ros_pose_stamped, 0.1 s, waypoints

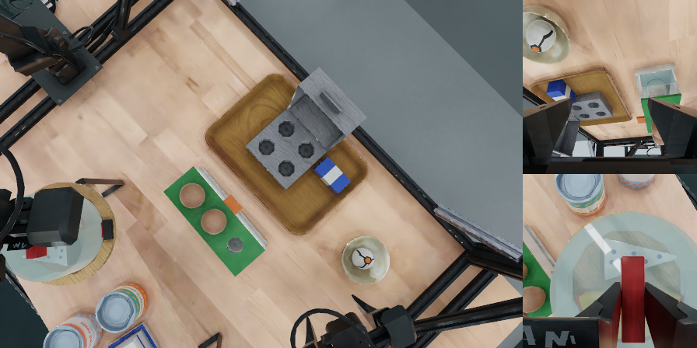R 137 -126 297, 23 28 -93, 78 -63 0, 14. L -66 260 164, -16 -47 -87, 95 -31 0, 80. Camera -113 39 732, -4 -5 -100, -73 69 0
right_pose: {position: {x: 0.1368, y: -0.1258, z: 0.2967}, orientation: {x: -0.886, y: -0.424, z: -0.168, w: 0.080}}
right_gripper: {position: 0.0140}
left_pose: {position: {x: -0.0660, y: 0.2600, z: 0.1637}, orientation: {x: 0.783, y: 0.566, z: -0.209, w: 0.152}}
left_gripper: {position: 0.0795}

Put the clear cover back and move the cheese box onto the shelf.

right_pose: {position: {x: 0.1884, y: -0.1114, z: 0.2625}, orientation: {x: -0.882, y: -0.433, z: -0.169, w: 0.081}}
right_gripper: {position: 0.0000}
left_pose: {position: {x: -0.0664, y: 0.2607, z: 0.1636}, orientation: {x: 0.780, y: 0.569, z: -0.211, w: 0.149}}
left_gripper: {position: 0.0796}
